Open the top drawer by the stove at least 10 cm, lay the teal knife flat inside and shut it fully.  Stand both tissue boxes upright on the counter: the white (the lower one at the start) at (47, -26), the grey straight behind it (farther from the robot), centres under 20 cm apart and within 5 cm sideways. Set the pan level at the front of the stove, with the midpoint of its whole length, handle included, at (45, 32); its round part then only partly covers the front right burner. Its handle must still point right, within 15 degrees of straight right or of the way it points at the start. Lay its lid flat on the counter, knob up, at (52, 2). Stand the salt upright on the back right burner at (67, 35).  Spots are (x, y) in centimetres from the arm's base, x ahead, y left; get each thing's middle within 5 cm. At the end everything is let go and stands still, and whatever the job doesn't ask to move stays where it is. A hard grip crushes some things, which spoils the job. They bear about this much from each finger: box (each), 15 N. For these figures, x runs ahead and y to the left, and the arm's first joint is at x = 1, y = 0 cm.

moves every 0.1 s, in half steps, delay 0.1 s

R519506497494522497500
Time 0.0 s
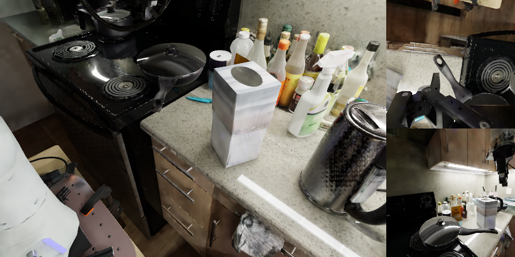C543 R466538374477597501421481558088e401472285

R538512492490544496500
R578522485481586491500
R609532478474618487500
R622536474472630487488
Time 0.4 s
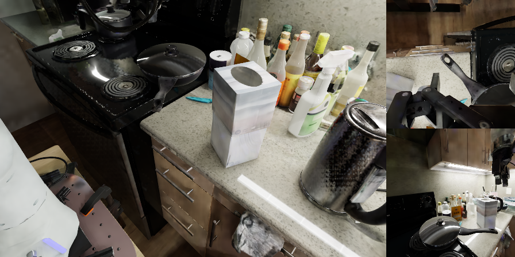C543 R474540373480598503445486582088e401471288

R622536476474632487488
R617534477476630488481
R615528481478630486490
R615524481480630486482
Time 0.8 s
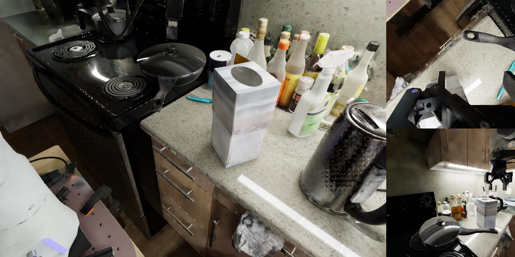C543 R489546369486599503500497600070e402470295

R616522483482628487490
R617524481486628487488
R619524482488628488500
R606522484490616490500
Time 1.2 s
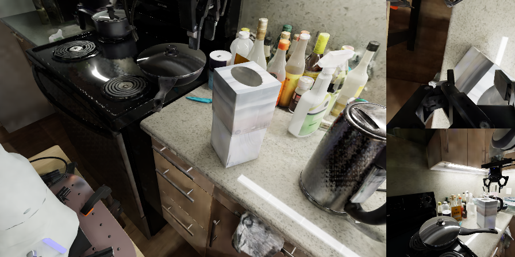C543 R505551366494600502561502579054e407469302

R593518487493602493500
R566510493495570495500
R545502498495546495500
R526496500496524497500
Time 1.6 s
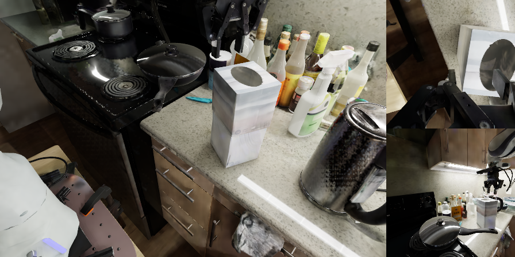C543 R516554364499600502591501542052e413468306

R516492501496512497500
R512492500496506497500
R510492500496504497500
R510494500
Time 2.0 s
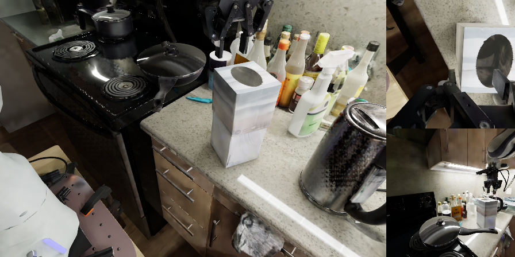C543 R518554364499600501593500536052e414468307

R510494500
R508494499
R506498499
hold
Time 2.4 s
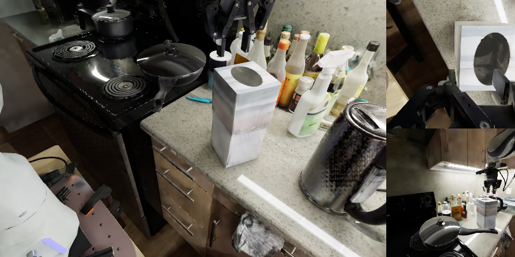C543 R519554364501600500594499535052e414468307

hold
hold
hold
R496498499
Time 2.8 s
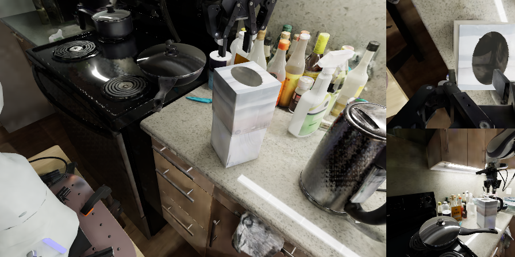C543 R519554364500600500594500535052e415468308

R496498499
R496498499
R496498499
R496498497
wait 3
R498530500
R500560500
R500592500
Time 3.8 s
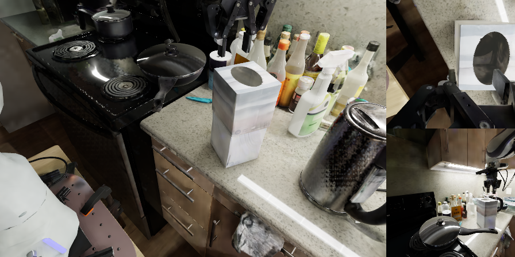C543 R519555364500600500594500535052e415468308

R502616502
R502610502
R502594502
R502560502
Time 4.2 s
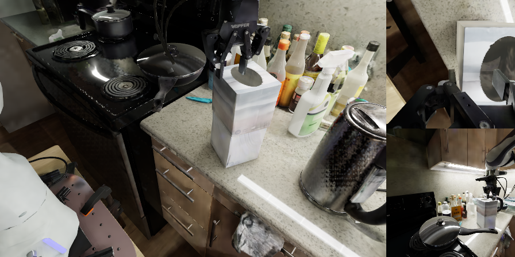C543 R519568364499600499594502535052e418468309

R502534502
R500518502503500496479
R500512502503500496479
R490512498507500485482
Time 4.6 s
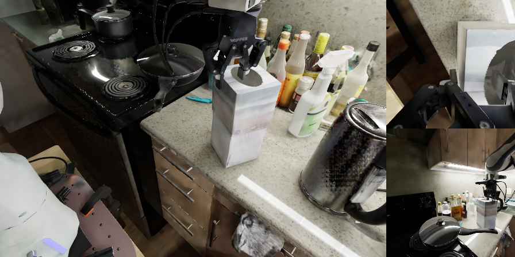C543 R519573364498600499594502535038e420469310

R479512494511500473493
R477510492514500464500
R473504489515500460500
R475498490515500462500
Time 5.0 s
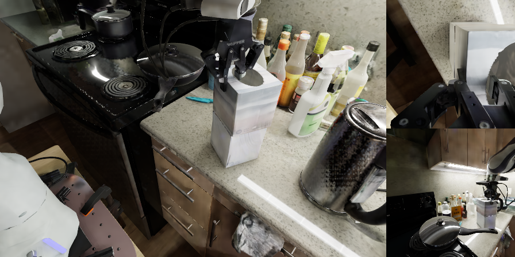C543 R520575364510599504593489534031e415469308

R477498490512500464500
R481494491508500475500
R483490491505500483500
R487480494504500490500
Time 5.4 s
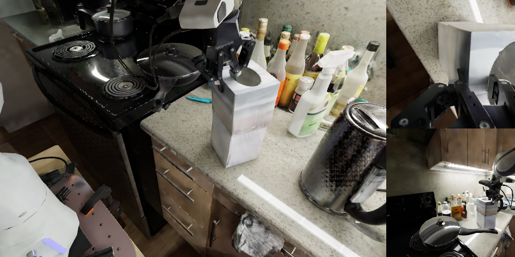C543 R518574364522597508591476534031e407469305

R490472496503500492500
R492462499503500494500
R490454496
R490448496
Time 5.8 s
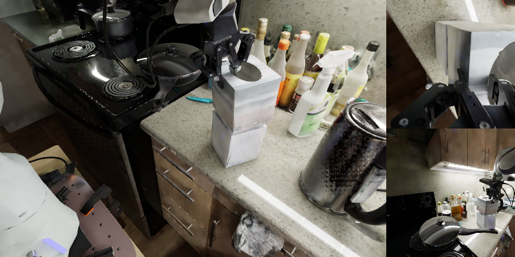C543 R518571363525596509590474534031e404469304

R490446498
R492460499
R492476499
R494490499
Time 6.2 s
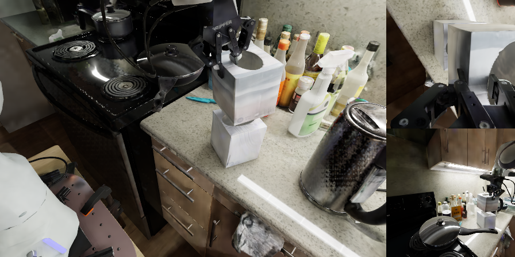C543 R518564363526596509590473534031e400470303

R494496499
R494498499
R496498499
R496500499
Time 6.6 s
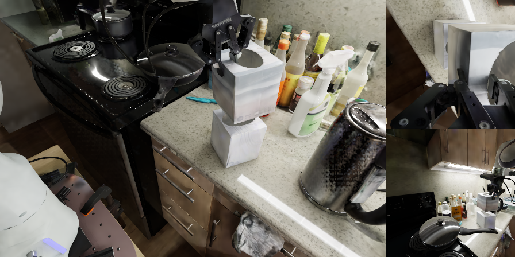C543 R518563363526596509590473534031e400470302

R496500499
R496502499
R496504499
R496504499
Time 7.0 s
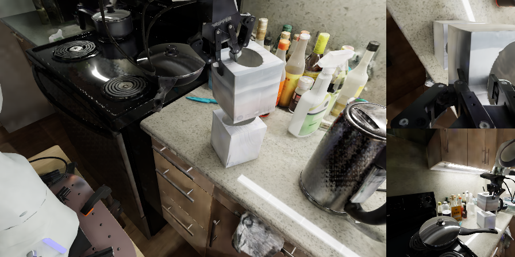C543 R517563363526596509590473534031e399470302

hold
hold
hold
hold
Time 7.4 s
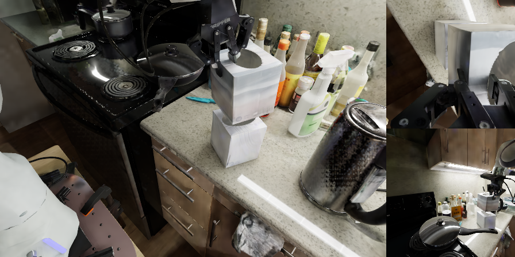C543 R517563363525596509590473534031e399470301

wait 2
R524502502502496500500
R546506504500492500500
R594512506500484502500
R638520509499478504500
R662524513499476504500
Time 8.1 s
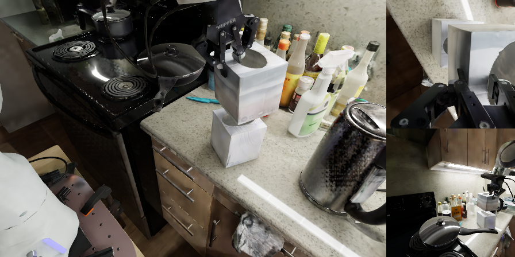C543 R521563362526596511588472538031e403470302

R670528517499478506500
R657530519497478506500
R645528519497478506500
R621530516497480504500
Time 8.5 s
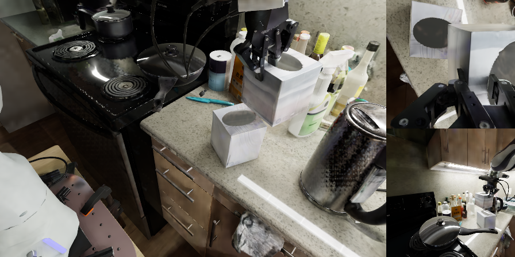C543 R541565362523596513584473547031e421469308

R600532511497482504500
R572538508497488504500
R552540505499490504500
R538532504499494504500
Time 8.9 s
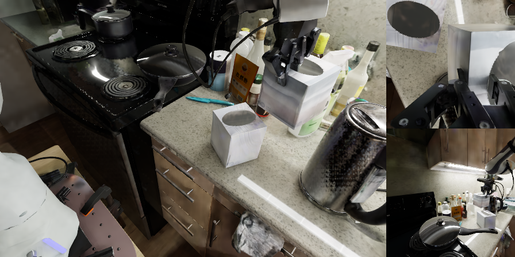C543 R552569363521597514580475554031e433470312

R530522503
R526514504
R522508504
R522508504
